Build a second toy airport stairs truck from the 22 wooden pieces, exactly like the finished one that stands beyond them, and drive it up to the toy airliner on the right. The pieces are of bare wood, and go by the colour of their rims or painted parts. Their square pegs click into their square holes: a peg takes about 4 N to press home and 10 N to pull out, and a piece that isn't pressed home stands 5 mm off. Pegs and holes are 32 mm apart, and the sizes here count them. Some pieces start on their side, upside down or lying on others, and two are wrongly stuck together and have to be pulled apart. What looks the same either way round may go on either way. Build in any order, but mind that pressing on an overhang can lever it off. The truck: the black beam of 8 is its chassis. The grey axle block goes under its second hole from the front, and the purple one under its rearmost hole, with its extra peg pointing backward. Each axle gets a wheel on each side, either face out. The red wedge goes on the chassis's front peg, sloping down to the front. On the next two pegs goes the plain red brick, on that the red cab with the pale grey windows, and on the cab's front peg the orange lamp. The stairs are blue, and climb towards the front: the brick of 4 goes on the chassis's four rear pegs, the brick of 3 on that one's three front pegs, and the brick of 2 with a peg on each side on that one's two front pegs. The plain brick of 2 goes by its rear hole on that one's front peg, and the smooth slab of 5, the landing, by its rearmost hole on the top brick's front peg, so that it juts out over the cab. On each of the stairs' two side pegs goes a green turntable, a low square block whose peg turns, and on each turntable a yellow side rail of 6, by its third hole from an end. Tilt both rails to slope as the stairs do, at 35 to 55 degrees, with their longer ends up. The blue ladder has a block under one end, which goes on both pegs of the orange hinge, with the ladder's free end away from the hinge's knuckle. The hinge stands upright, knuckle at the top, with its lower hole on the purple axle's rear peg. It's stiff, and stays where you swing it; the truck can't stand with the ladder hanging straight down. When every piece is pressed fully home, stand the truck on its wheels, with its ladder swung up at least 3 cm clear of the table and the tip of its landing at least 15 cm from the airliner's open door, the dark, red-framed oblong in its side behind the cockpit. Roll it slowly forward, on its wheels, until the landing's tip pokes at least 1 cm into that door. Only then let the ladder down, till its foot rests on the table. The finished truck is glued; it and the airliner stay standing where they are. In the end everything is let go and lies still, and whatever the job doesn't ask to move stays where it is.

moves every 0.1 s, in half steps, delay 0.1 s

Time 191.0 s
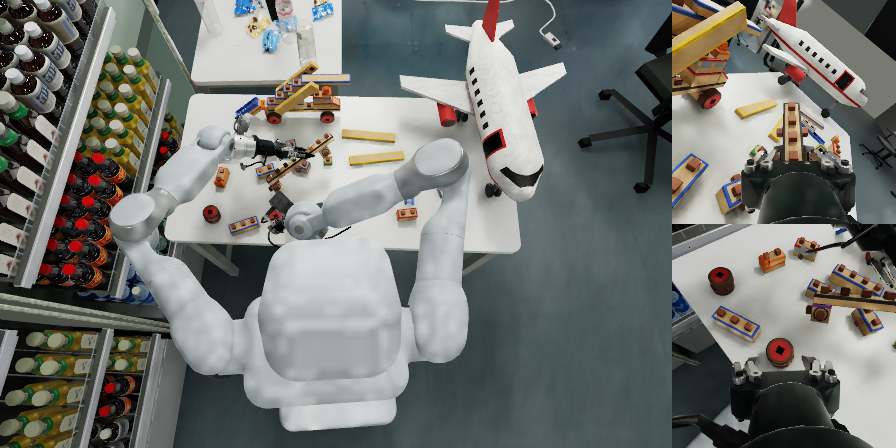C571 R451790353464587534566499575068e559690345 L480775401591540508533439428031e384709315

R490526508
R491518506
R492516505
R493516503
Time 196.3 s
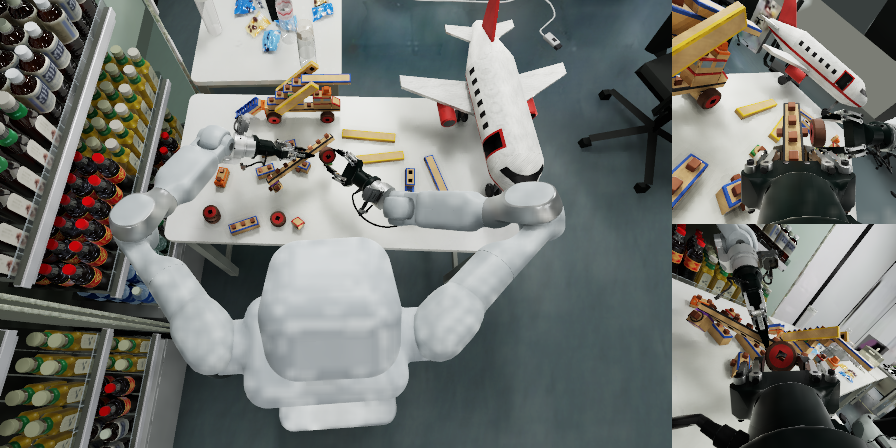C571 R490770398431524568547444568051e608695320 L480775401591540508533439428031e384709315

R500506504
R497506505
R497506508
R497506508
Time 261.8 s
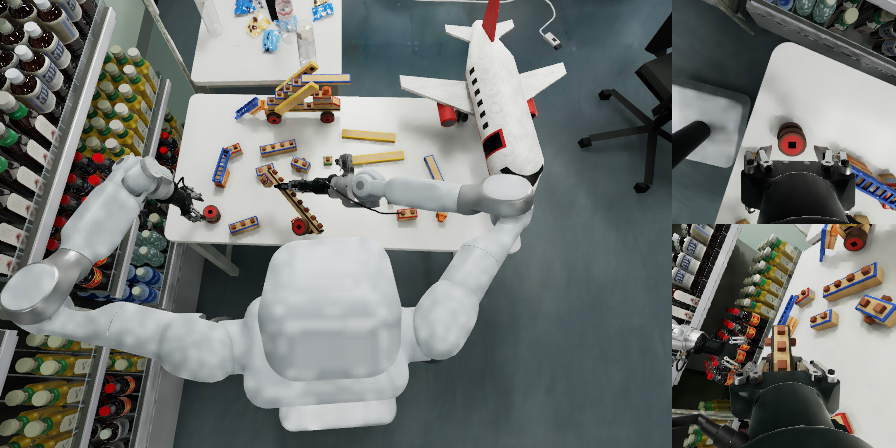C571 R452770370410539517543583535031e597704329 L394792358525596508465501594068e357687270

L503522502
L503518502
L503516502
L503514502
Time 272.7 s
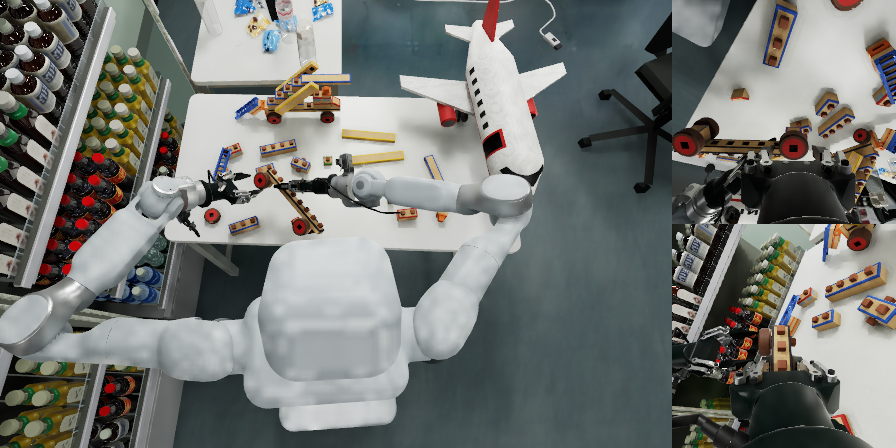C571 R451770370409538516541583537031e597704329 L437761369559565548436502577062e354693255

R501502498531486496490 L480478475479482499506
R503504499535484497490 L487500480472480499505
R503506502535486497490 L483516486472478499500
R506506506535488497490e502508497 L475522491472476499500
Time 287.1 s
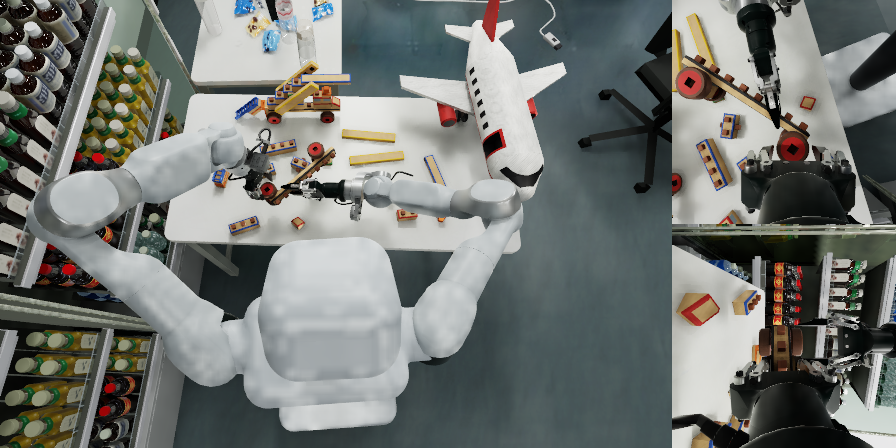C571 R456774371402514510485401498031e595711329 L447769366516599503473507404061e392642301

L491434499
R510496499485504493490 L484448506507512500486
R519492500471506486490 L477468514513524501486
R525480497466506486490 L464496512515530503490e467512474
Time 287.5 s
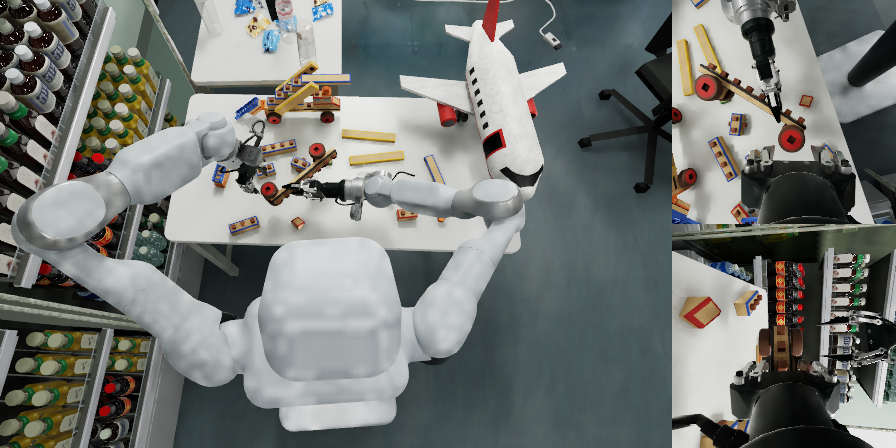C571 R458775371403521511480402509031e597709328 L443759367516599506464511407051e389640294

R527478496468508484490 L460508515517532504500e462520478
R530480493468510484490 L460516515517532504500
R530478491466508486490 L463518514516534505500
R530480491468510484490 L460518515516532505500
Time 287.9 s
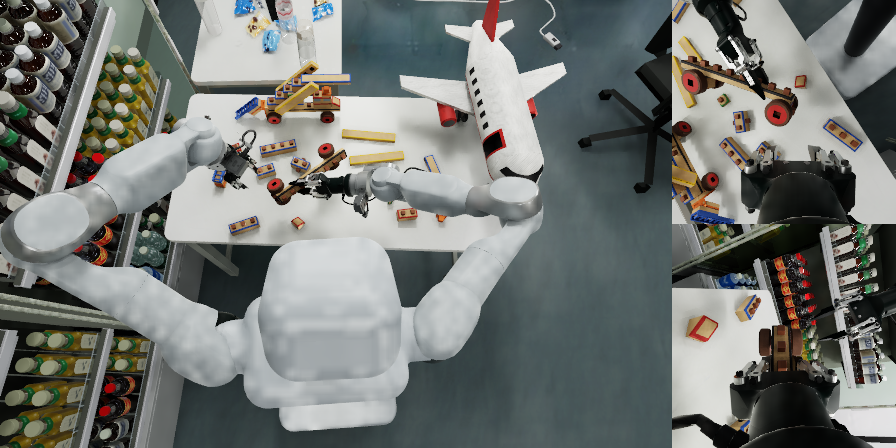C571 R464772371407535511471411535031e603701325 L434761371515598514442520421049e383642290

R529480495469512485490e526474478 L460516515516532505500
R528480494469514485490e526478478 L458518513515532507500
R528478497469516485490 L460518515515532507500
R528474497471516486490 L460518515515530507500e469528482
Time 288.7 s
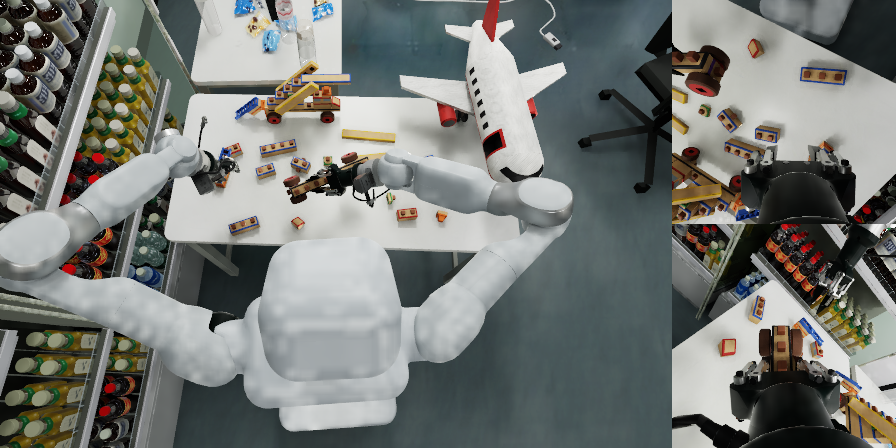C571 R477767370421561510467445577031e609689319 L417768379513594531410524463049e373651284

R530478498475520484490 L460522515514530511500
R528478497475522484490 L457524515513528513500
R528478497476522485490e505490492 L459524516513530513500
R528478497476522485490e505492492 L460524517515530514500
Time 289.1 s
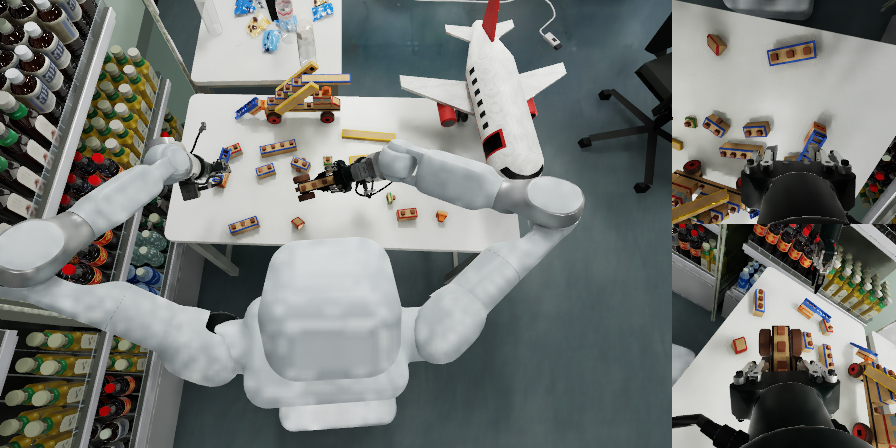C571 R483764369430571510475463589031e610684318 L410772382512592538403519484049e369656282

R528478497476524485490 L460524517515528514500
R528478497479526484490 L463526517515528514500
R527478496481526485490 L462530518514528516500
R510484495488512492490 L477520509506516509500e502502508
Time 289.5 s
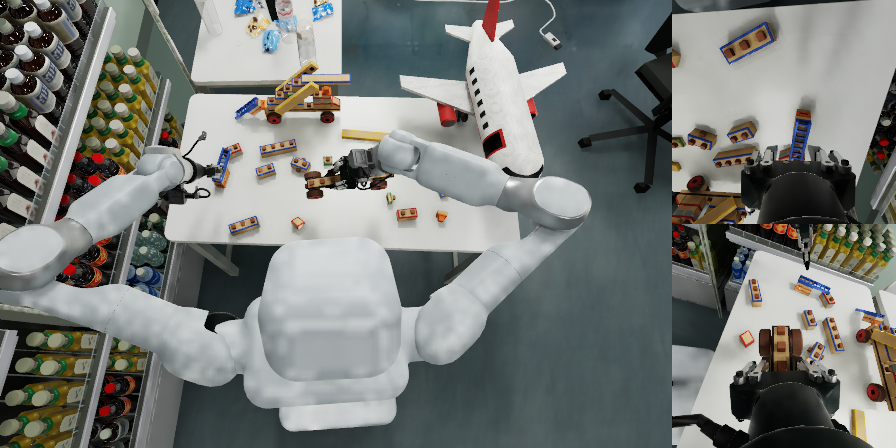C571 R490761369442581510490481598031e610682317 L402776386511588546401508508049e367659281

R507488497492508495490e492468502 L491522511504508505500
R513490499491512492490e489460502 L498524518506508506500
R516490501492514490490 L499528513503508507500
R510492499493510493490 L500520512502508504500
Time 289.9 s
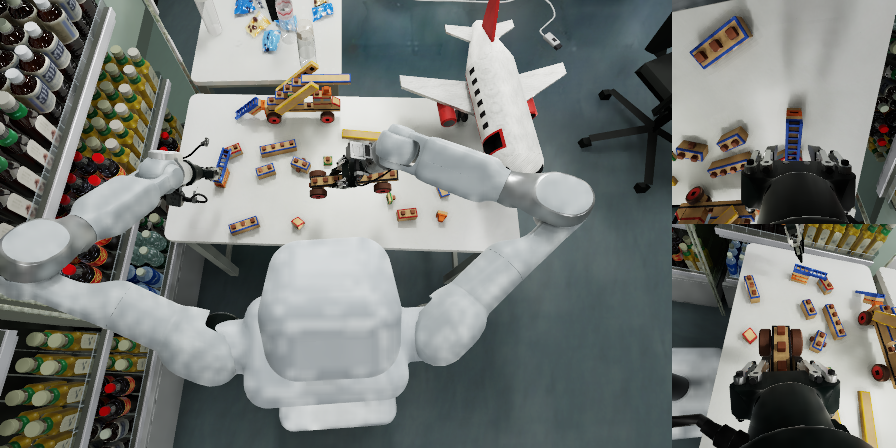C571 R493759369448585509500489599031e609676317 L399782389510587548401502517049e368661284

R507496497495506497490 L500514512503506502500
R508492498493510496490e487456499 L498508506
R512490500493514493490e482444498
R515492503494512491490 L502498504
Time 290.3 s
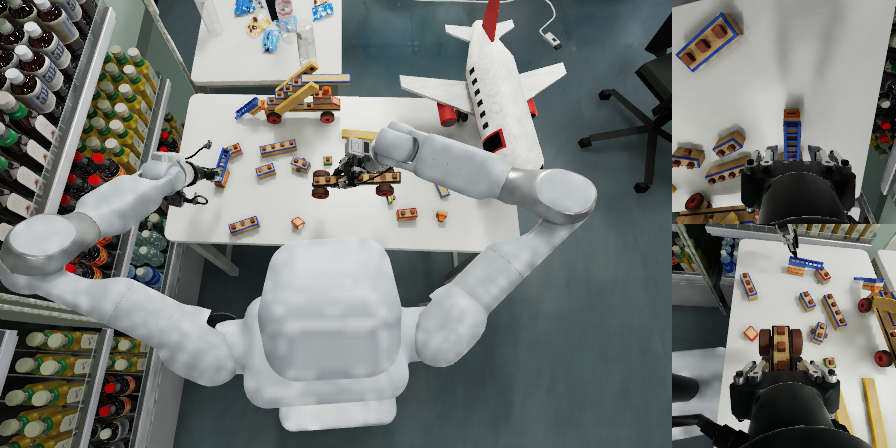C571 R495757368452587509507494600031e607670317 L399784390510587549402501519049e368662286

R514494500493512493490
R512494500494510494490e476444497
R508496503498504496490e483460496
R503500502
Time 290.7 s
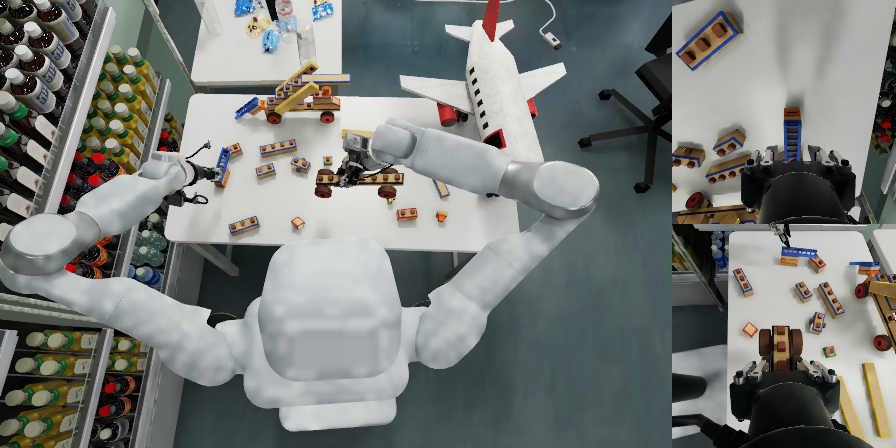C571 R497757368456589508513497599031e604662317 L399784391510587549402501519049e369662286

hold
hold
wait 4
L502518508
L501534517
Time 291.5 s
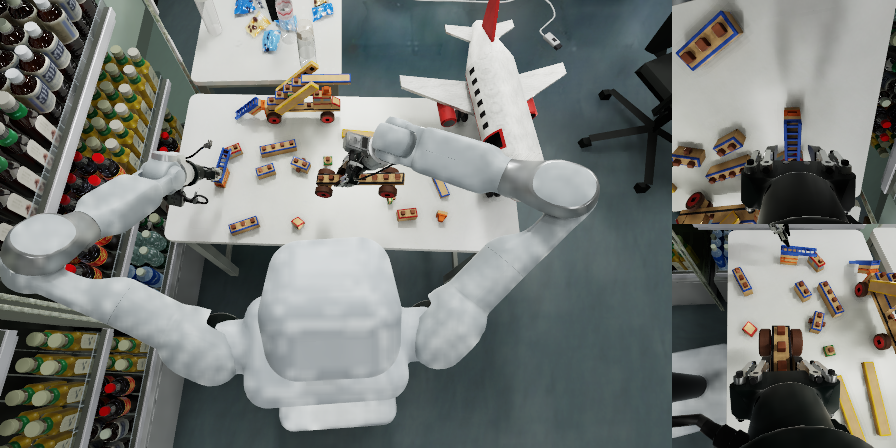C571 R497757368456589508513498599031e603661317 L400784391510586549402501519049e369662287

L501528510
L501524510
L503522514
L502524511
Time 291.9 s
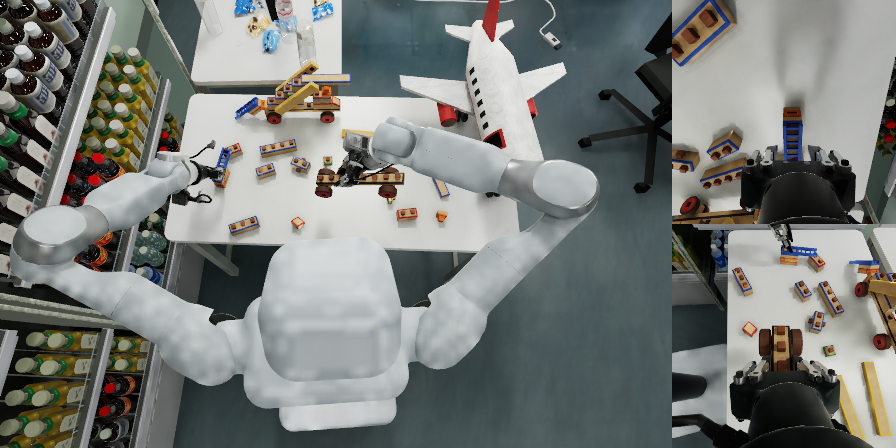C571 R497757368456589508513498599031e603661317 L400790394510586549402501520049e370664292

L501520510
L500516507
L500514507
L500514507
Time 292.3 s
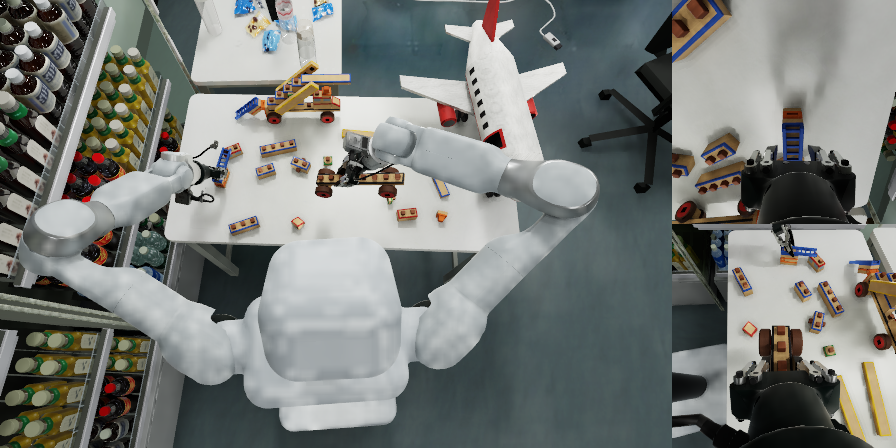C571 R497757368456589508513498599031e603661317 L400794396510586549402501519049e372666296

L502514508
L501512506
L501506503500498500460
L500502500500498500460
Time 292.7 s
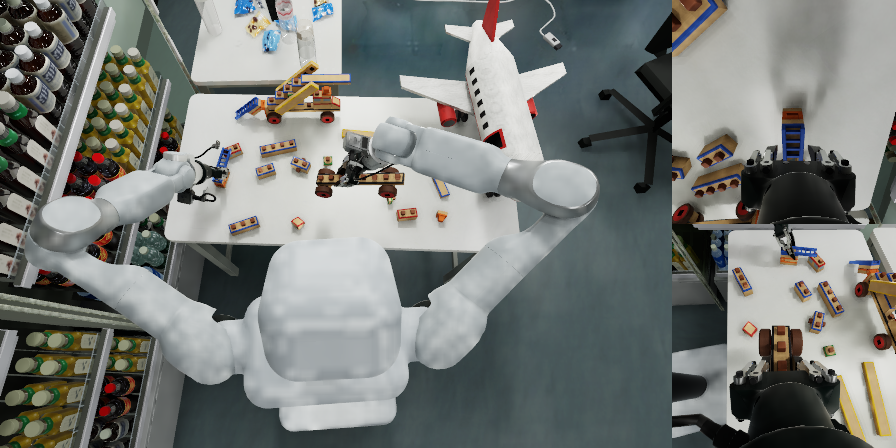C571 R497757368456589508513498599031e603661317 L400796397510586549402501519043e373667298

L500500500500498500463
L501502498500500500470
L501502498500500500470
L501502498500500500470
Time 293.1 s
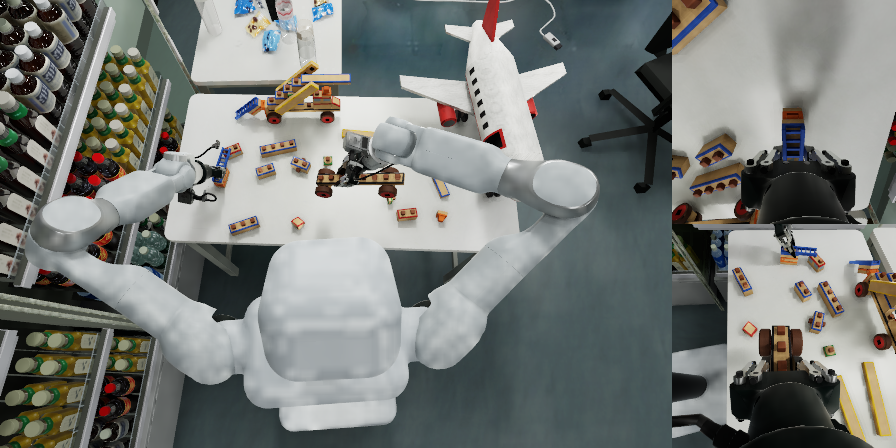C571 R497757368456589508513498599031e603661317 L400796397510586550402500519031e372667297

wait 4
L501484498498494499490
L501468498498490496490
L502458504498480492490
L504460505497468486490
L520466499495466485490
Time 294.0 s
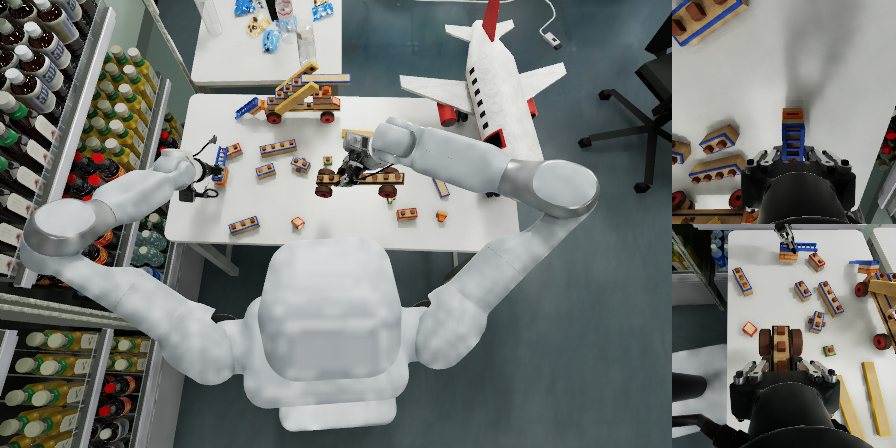C571 R497757368456589508513498599031e603661317 L401791396508587548400505506031e372666295

L530468493493468486490
L540472490491470485490
L540476493491468485490
L540478493491468485490e499504502
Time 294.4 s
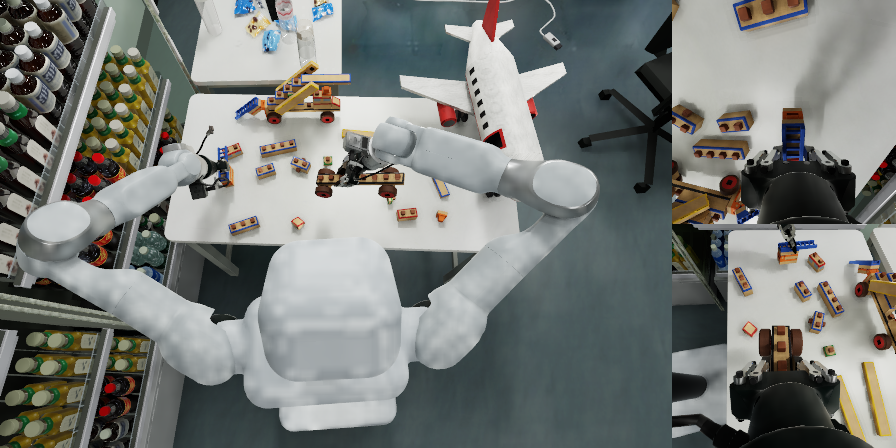C571 R497757368456589508513498599031e603661317 L408786393506590543404518477031e371665294

L540478493491470485490e499504502
L541482491487472482490
L540484490486472481490
L538484493485472483490
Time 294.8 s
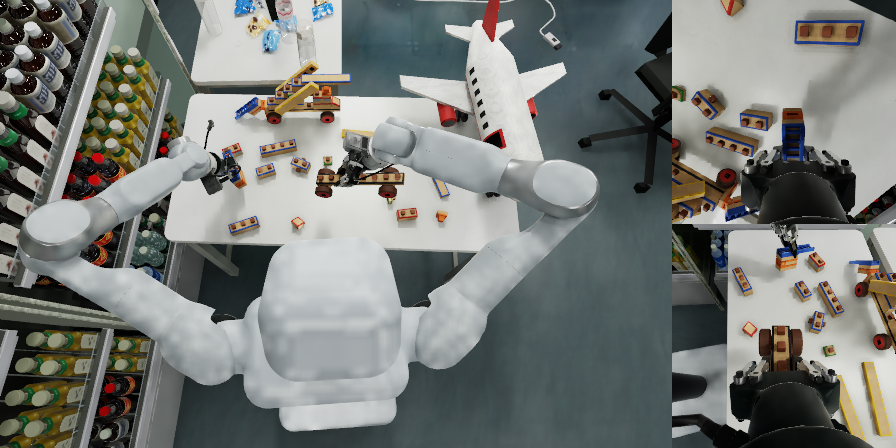C571 R497757368456589508513498599031e603661317 L415784391509593536413525457031e372665295

L536484492485472483490
L538484493484474480490
L538486493484476480490
L535486494481476481490
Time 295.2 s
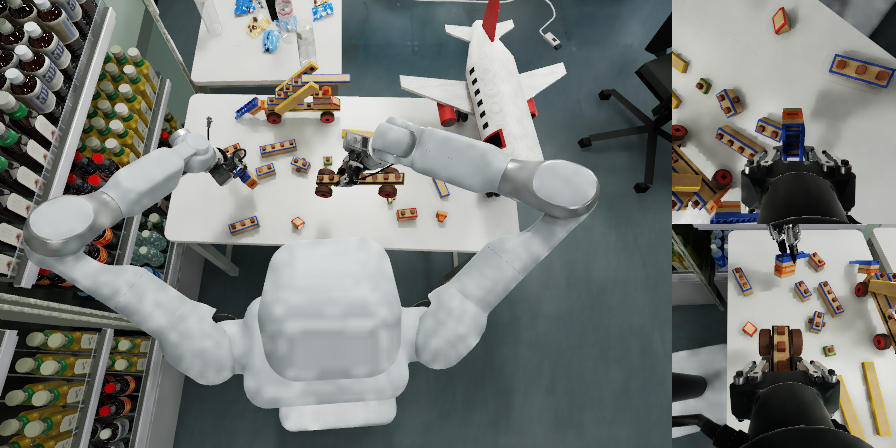C571 R497757368456589508513498599031e603661317 L424782387516595527428530438031e373665297

L538486493481476478490
L535486497481478478490e497520508
L535488494481480478490e496524507
L537488495480480475490
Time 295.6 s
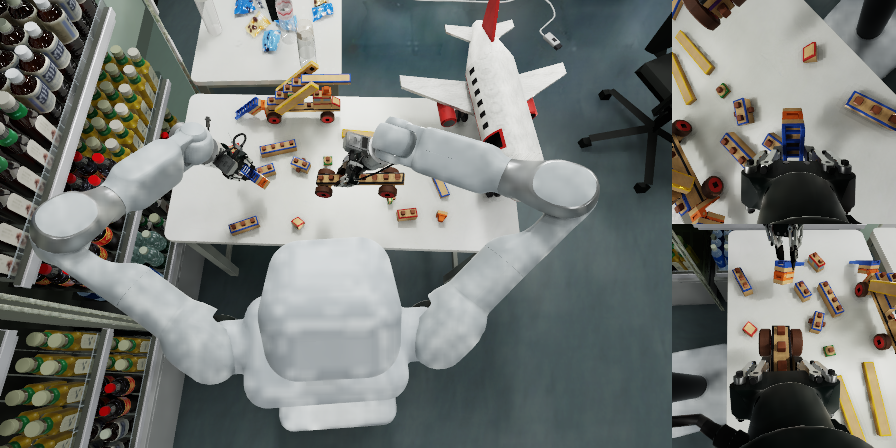C571 R497757368456589508513498599031e603661317 L434779384530595514446529421031e374668300

L535488494480482475490
L533488493481484474490
L536488492480484473490
L534490491480486473490
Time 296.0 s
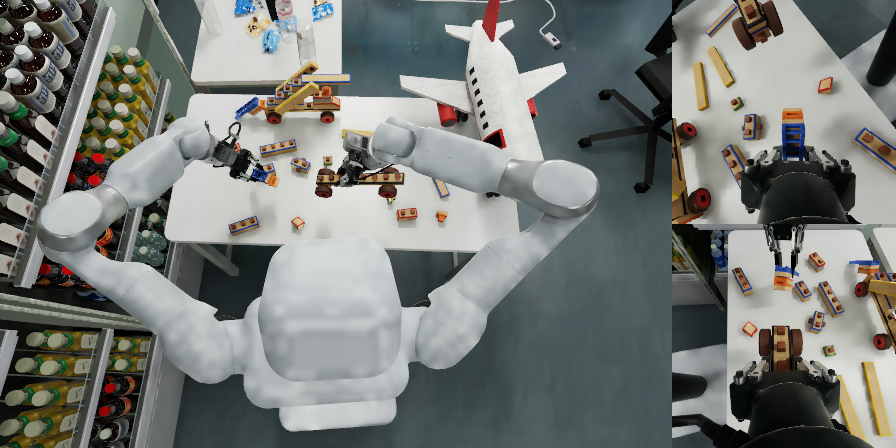C571 R497757368456589508513498599031e603661317 L442777381547588504462524411031e374672301

L536490492481488471490
L536490492481488471490
L533490493481488471490
L536488492482490469490
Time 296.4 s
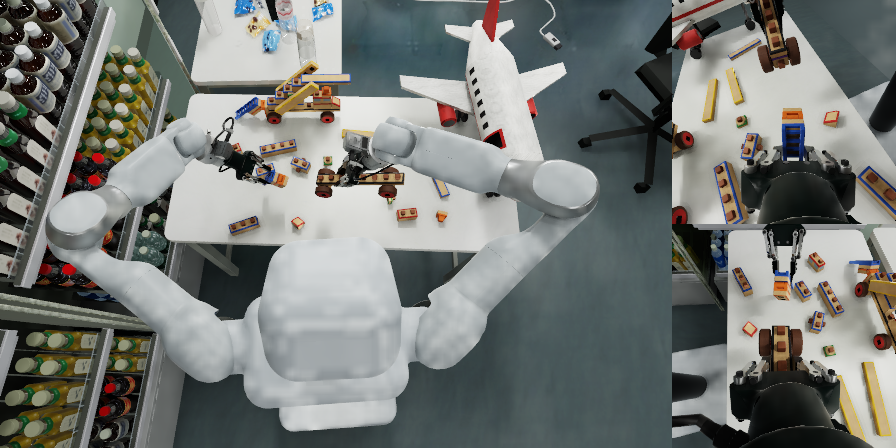C571 R497757368456589508513498599031e603661317 L451775378565576496474517405031e373678303

L534490491483492468490e493548503
L534492491483494468490e495552504
L536490492484494466490
L538490493486494467490
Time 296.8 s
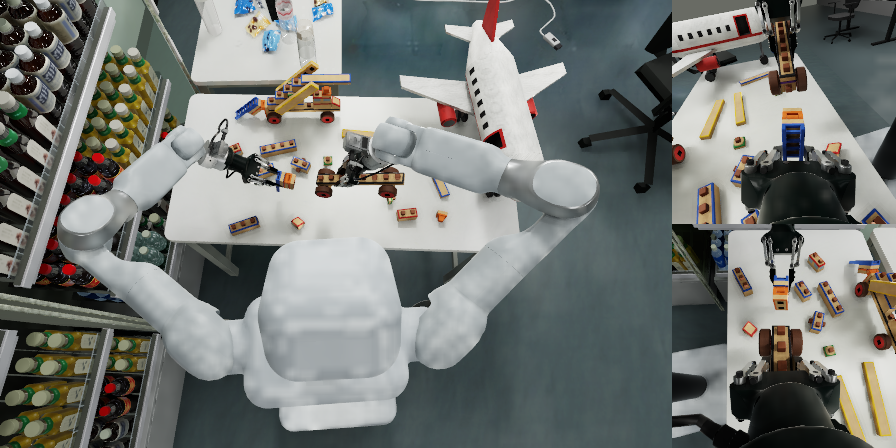C571 R497757368456589508513498599031e603661317 L460773375581557491482509402031e373687305

L536492492486496467490
L537490490487496465490
L533492493490496467490
L519498496494498480490
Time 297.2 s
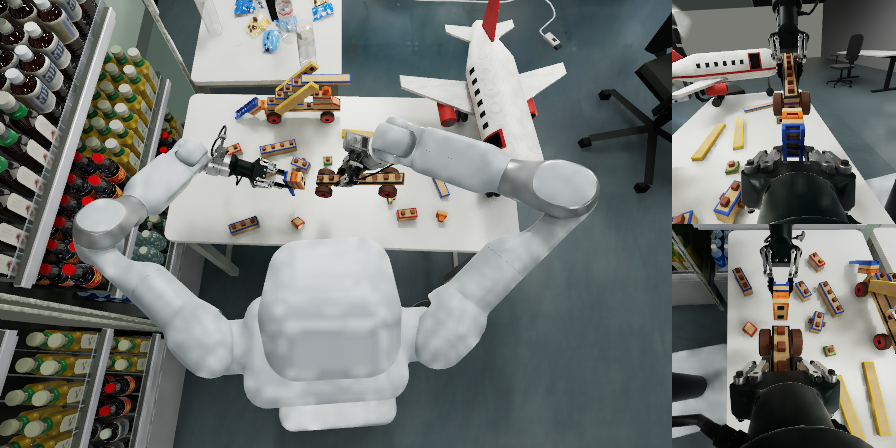C571 R497757368456589508513498599031e603661317 L467770372593534489487504401031e374696306

L517496499498500489490e501534498
L518490502499500490490e499528497
L516490501498500492490
L513494501499500494490
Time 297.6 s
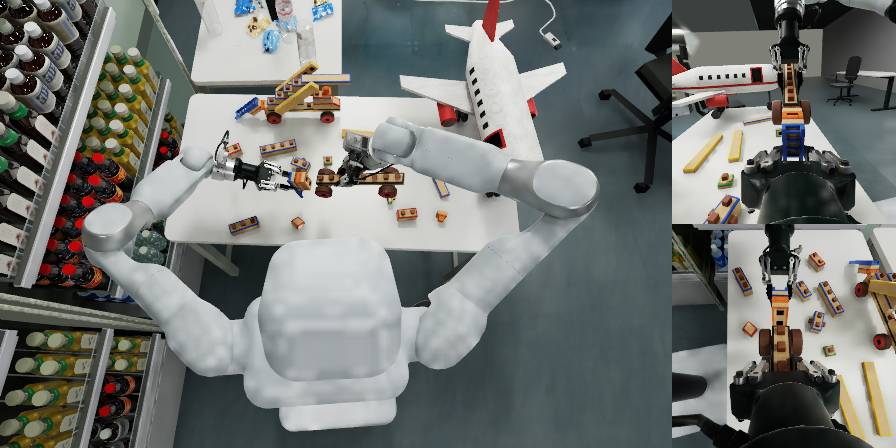C571 R497757368456589508513498599031e603661317 L471770372595528488487502401031e374701306

L513492501500500493490
L513492501500500493490
L512494500
L511494502500500496490e497518493
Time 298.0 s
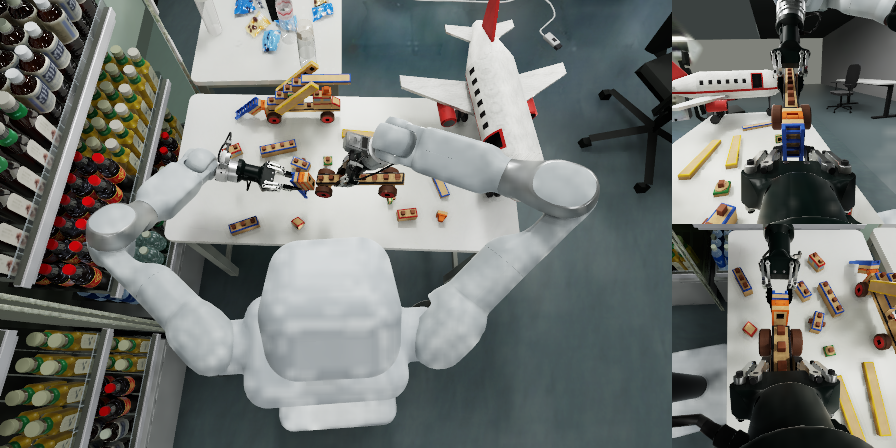C571 R497757368456589508513498599031e603661317 L474769371596524487487501401031e375703307

L505494503e497516493
L498498503
L495498504
L496498502
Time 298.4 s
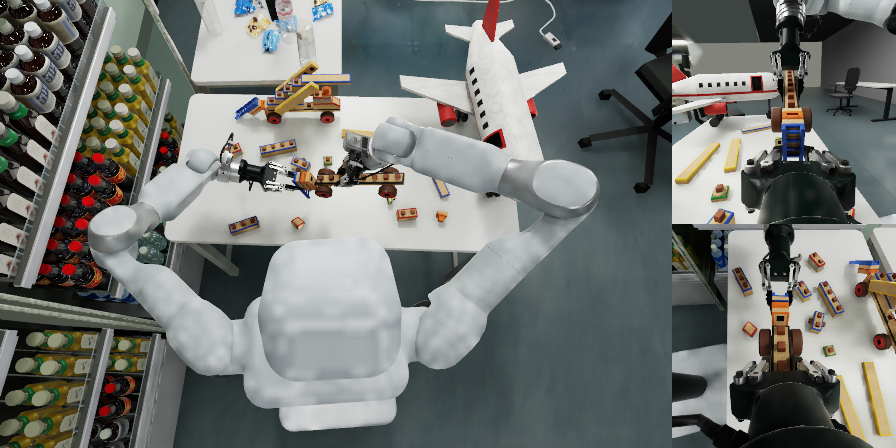C571 R497757368456589508513498599031e603661317 L475768371597522487487501401031e375705306

L498498503
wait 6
L503500499
L508500498501498498490
L511500498
L509500494
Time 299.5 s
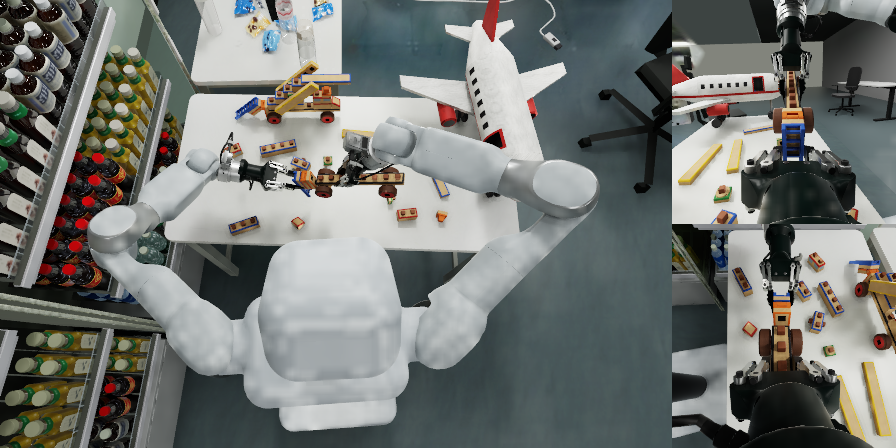C571 R497757368456589508513498599031e603661317 L476768372597521488488503401031e375705306

L508500495
L509498497
L509498497e498510496
L508498495e498512496
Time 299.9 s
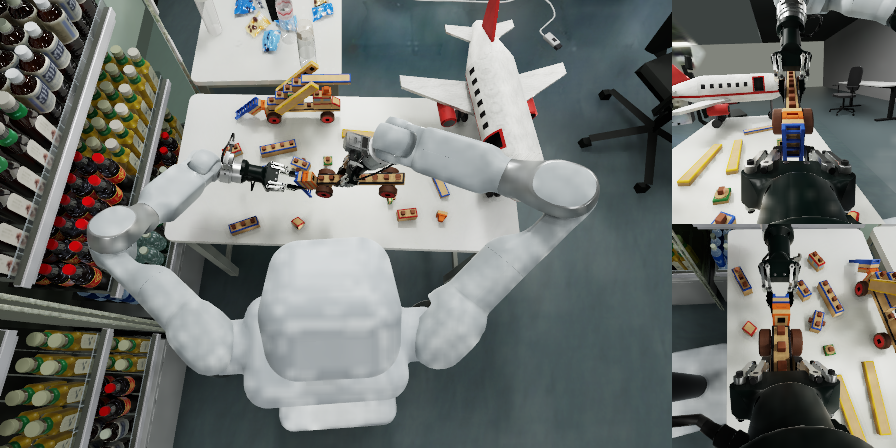C571 R498757368456590508513498599031e603661317 L477768371597522489488503401031e375705306

L504496498
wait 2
L506498499500502500490
R499498497 L510496499
R498498499e483468496 L512492496500496504490
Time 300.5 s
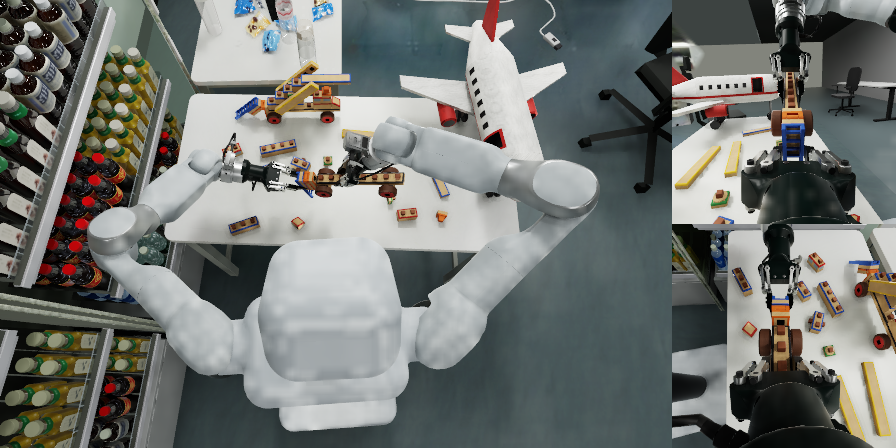C571 R497757368456590508513498599031e602660317 L478768371597521488487503401031e374706305

R496498500e479458496 L513488494499492509490
R497498498 L513492494499496494490
R495498497 L513498494499500480490
R496500495e477462495 L513500499501510484490
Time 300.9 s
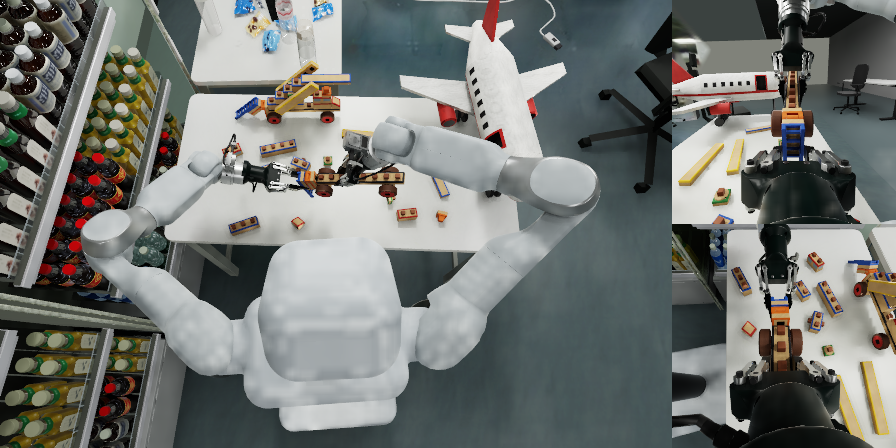C571 R497756369457590508513498599031e600655316 L478767371598519492491502400031e374706305

R497500498e471452493 L511496505506520494490e536536533
R502498504 L510490511507514507490e517508518
L506490506505504518490
Re471458493 L506490499502496508490
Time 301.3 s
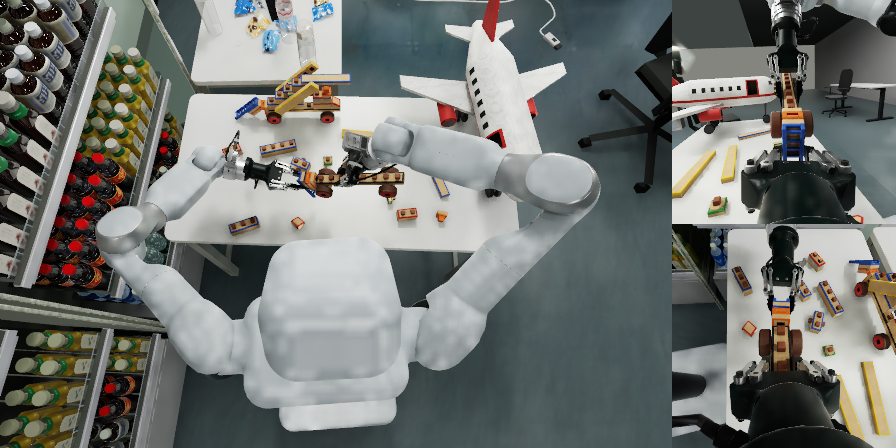C571 R497757369457590508513497599031e597650315 L479767371596524484482504402031e376710307

R497498498e463448491 L508492495497492493490
R504502498 L506498494497494491490
R508500498 L498500499
R509500501e476464489 L493500503
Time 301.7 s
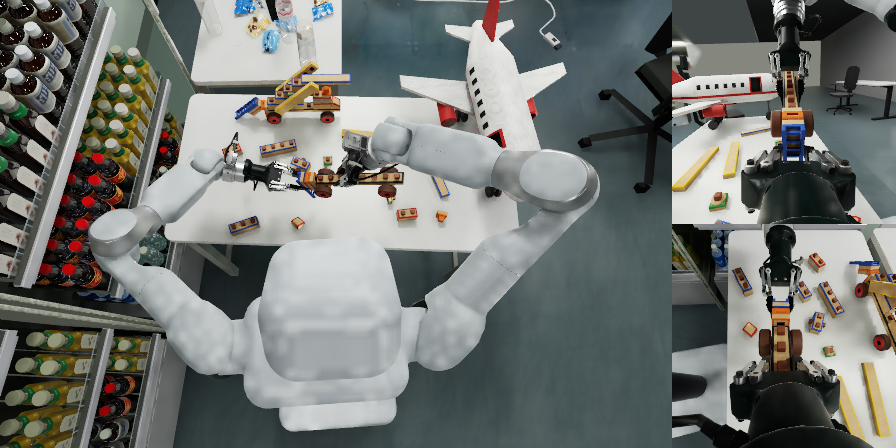C571 R497756368456589508513498599031e594646315 L479767371597522487486503401031e375709305

R511500502e470458488 L492500505
R512502503 L494502506
R512502503 L497502505
R511504502 L495504504
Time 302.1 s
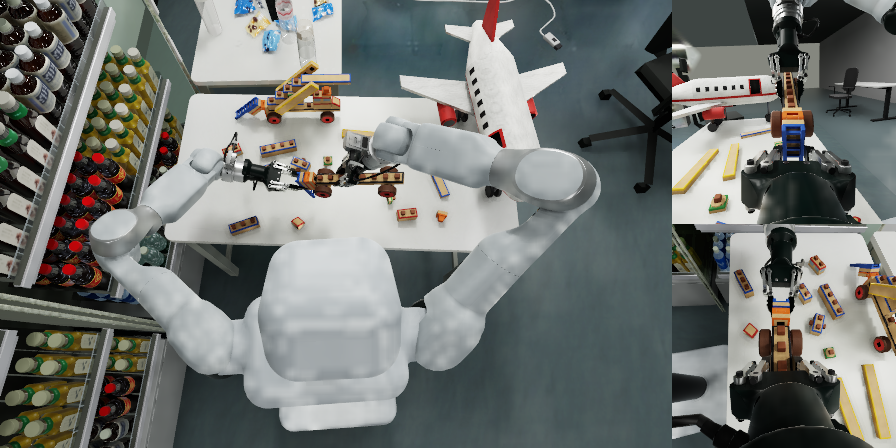C571 R497756368455589508512498599031e592643314 L478767371597521487486504401031e375709305

R511502502 L495504504
R511502502 L495504504
R508502503 L495504504
R508504503 L495504504
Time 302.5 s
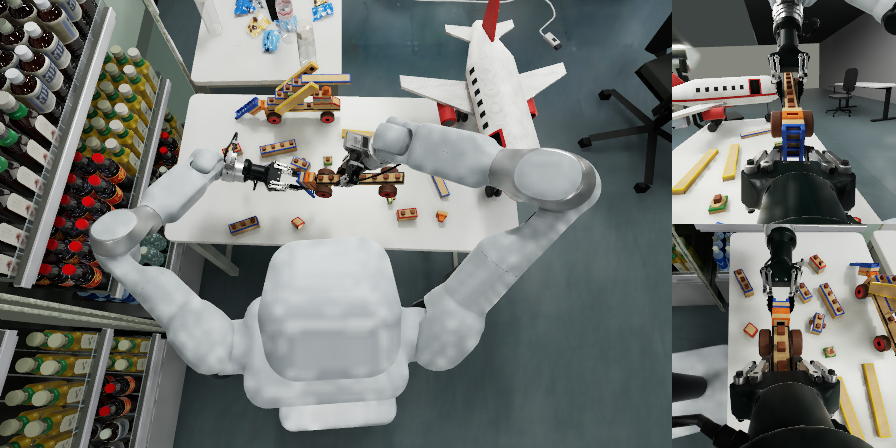C571 R497756368455589508512498599031e591642314 L478767371597521487486504401031e375709305

R508504503 L495504504
R506502502 L495504504
R506502502 L495502504
R506502502 L493502503
R506502502 L493504503
R506502502 L495504504
R506502502 L495504504
R506502502 L493502503
R505502503 L493502503
R503502502 L496502502
R500500500 L500500500
L497500501500500507490
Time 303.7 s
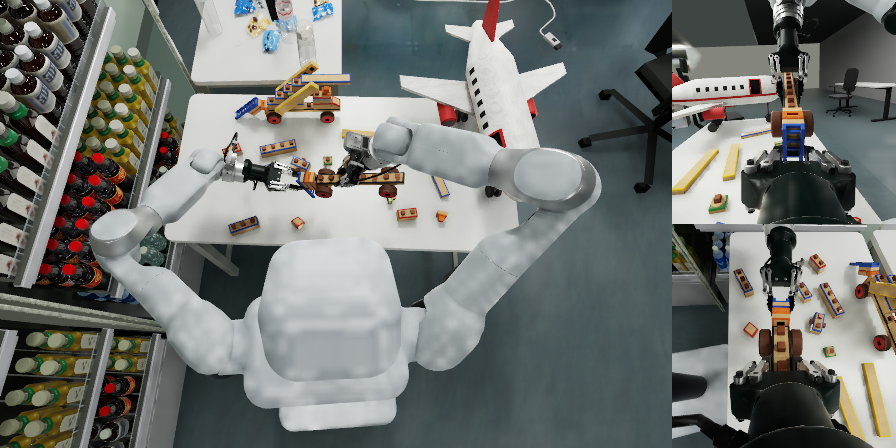C571 R497756368456589508513498599031e590641313 L479767371597521487486504401031e375708305

Re482480495 L494498501501500513490
Re477476495 L491496503504500524490
L487496501507500530490
L486492503507500533490
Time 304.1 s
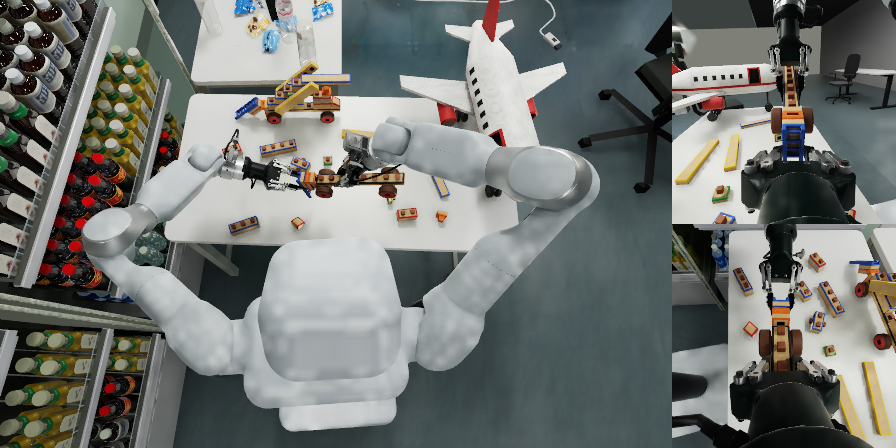C571 R497756368456589508513498599031e588639313 L477767371593536487485503401031e373703304

L487494501506498532490
L487494501506498532490e490464489
Re483484496 L487492501506500532490e494468491
Re482482495 L489490502506500532490
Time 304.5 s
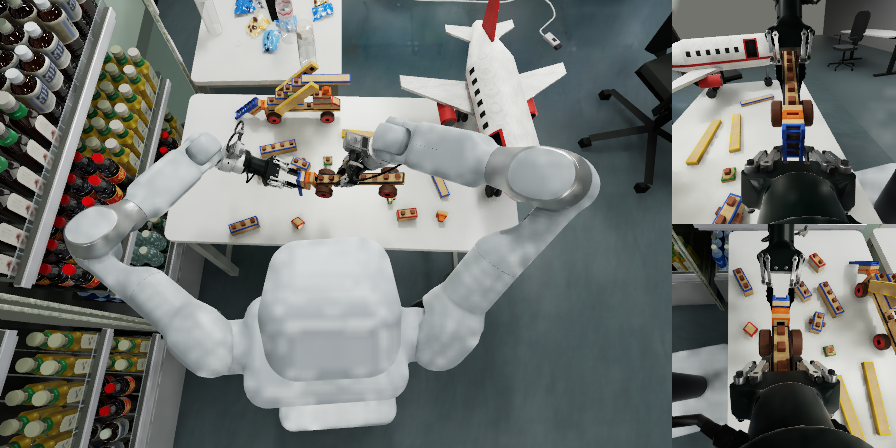C571 R497756368456589508513498599031e587638313 L474767371582557490485503401031e371694303

L489490502507500533490
L490492501507500533490
L490492501507500533490
L490490501506500535490
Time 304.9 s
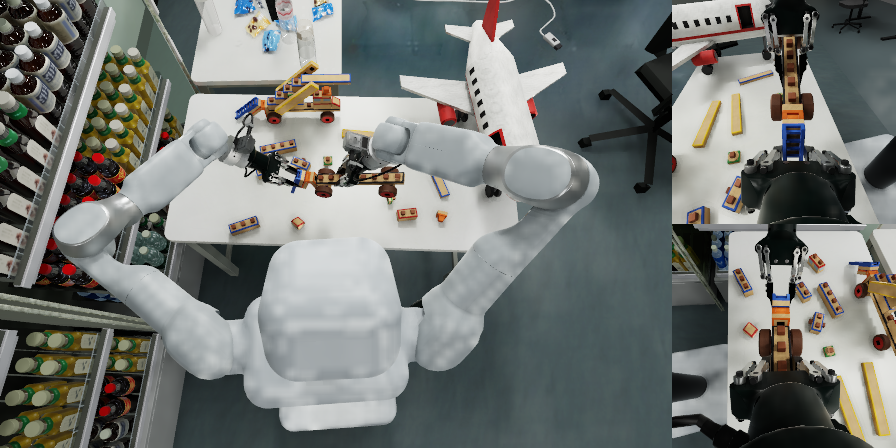C571 R497756368456589508513498599031e586637313 L472765372569572492486503401031e372687303

L490490501506500535490
L492488502506500532490
Re488490497 L493488500506500532490
Re488490497 L493488500506500535490
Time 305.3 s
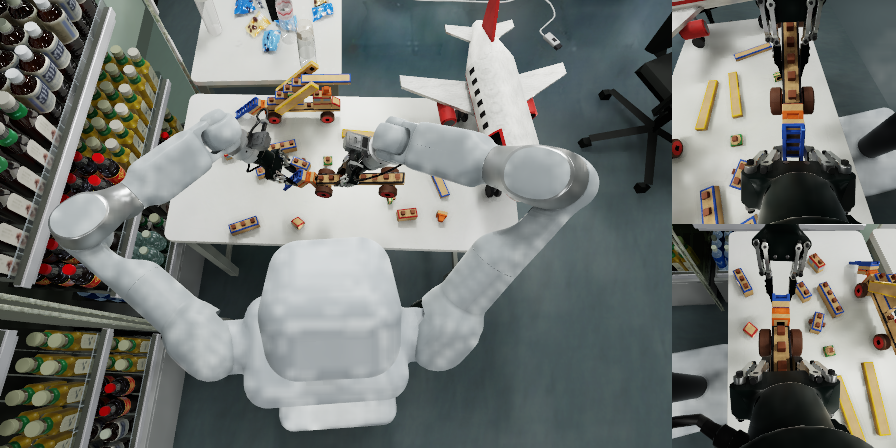C571 R497756368456589508513498599031e585636312 L469764372547588496486503401031e376677306

L493488500506500535490
L493486500506502535490e539454525
L493486500506502535490
L494486501507500533490
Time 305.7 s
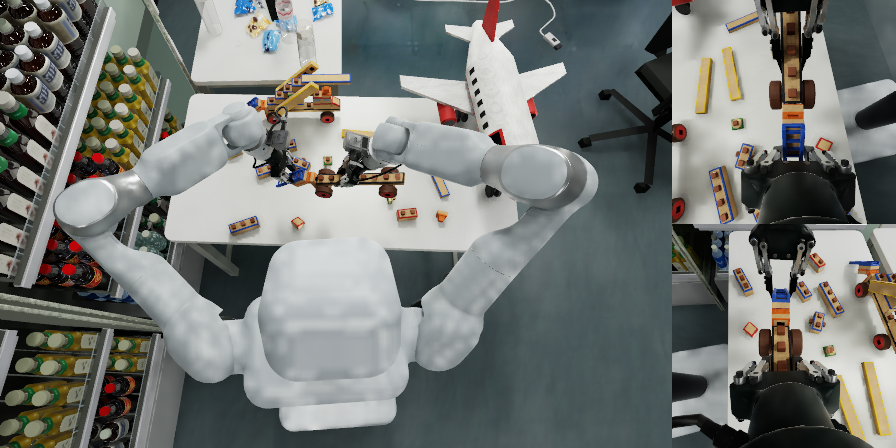C571 R497756368456589508513498599031e584636312 L468762372527596499486503401031e383669311

L494486501507500533490
L497488501504502527490e561432516
L499492502503502521490e558434509
L497494501502500511490
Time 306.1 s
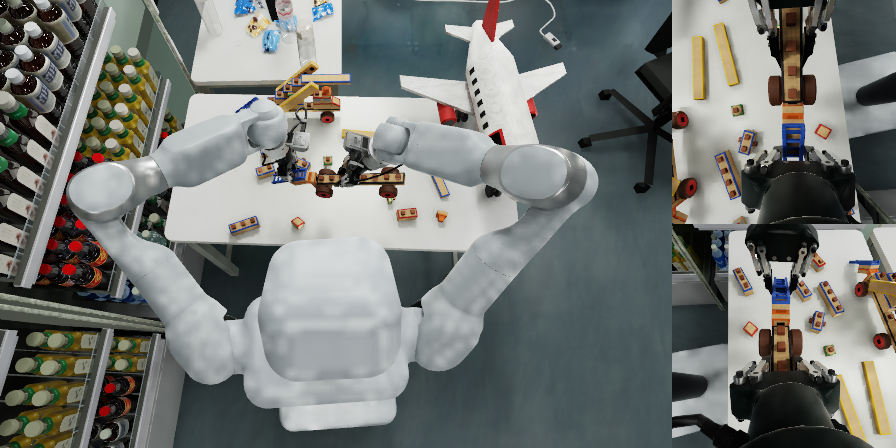C571 R498756368456590508513498599031e584635312 L467759372506600502485503401031e393659315

hold
hold
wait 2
L500498500502502501514
L500498500500502500511
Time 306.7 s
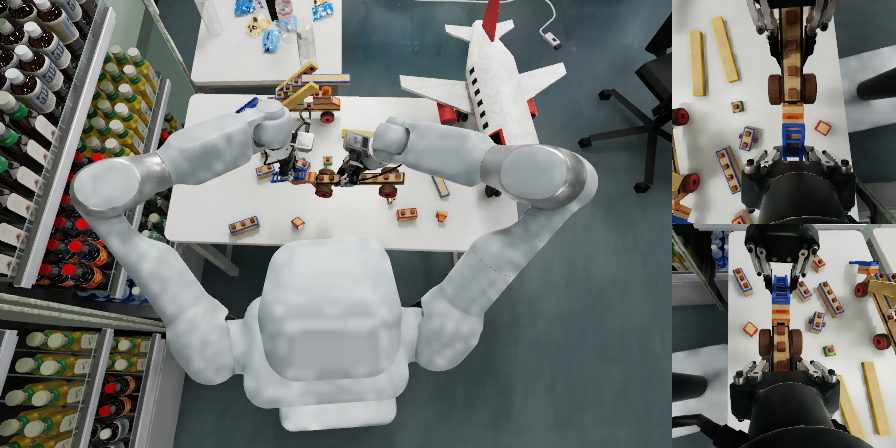C571 R497756368456589508513498599031e584635312 L467759372504600503486504401031e396656315

L501500498500500500510
L502502497
L502502497
L502502497
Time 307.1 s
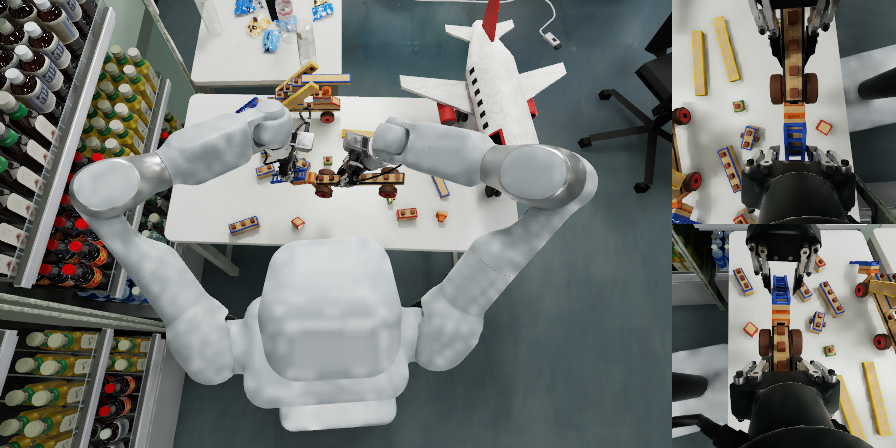C571 R497756368456589508513498599031e584635312 L467759373504600504486504401041e396655314

hold
L499488497
L499474497
L499450502e516452479
L498432503e521436471
R515486503 L492452509
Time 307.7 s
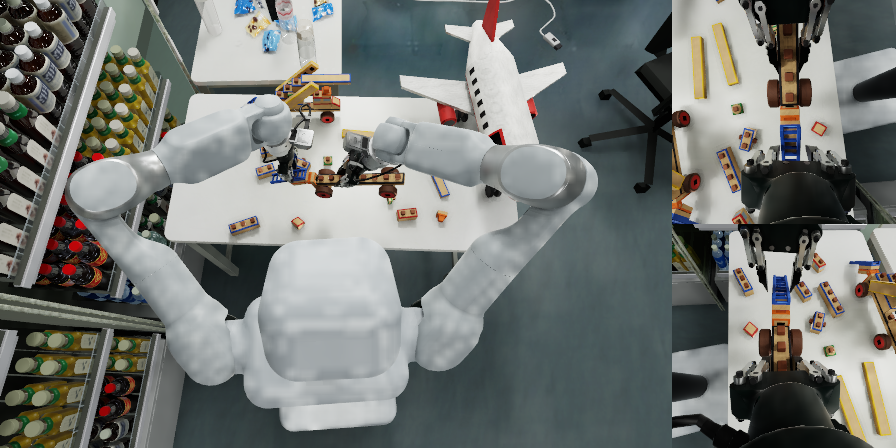C571 R497756368456589508513498599031e584635312 L467751371505600502485503401041e397650312

R530472505 L494484506
R509498520501500503490 L496502500e519474493
R478536531 Le525466490
R467552526499498502490 L492498505
